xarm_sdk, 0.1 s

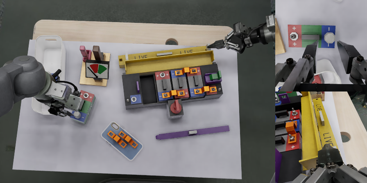R 586 -190 103, -6 85 -52, 100 7 -1, 0. L 339 264 118, -7 -24 -97, -96 28 0, 32. Camera 108 43 1230, 26 1 -97, 4 -100 0
right.set_servo_cartesian([585.8, -190.0, 102.8, -179.3, -58.7, 93.3])
right.set_gripper_position(0)
left.set_servo_cartesian([339.0, 264.2, 118.5, -180.0, -14.6, -106.3])
left.set_gripper_position(304)

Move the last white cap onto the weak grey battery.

right.set_servo_cartesian([586.0, -190.0, 102.9, -179.4, -58.7, 93.4])
left.set_servo_cartesian([331.4, 258.7, 116.4, -180.4, -14.8, -107.0])
left.set_gripper_position(311)
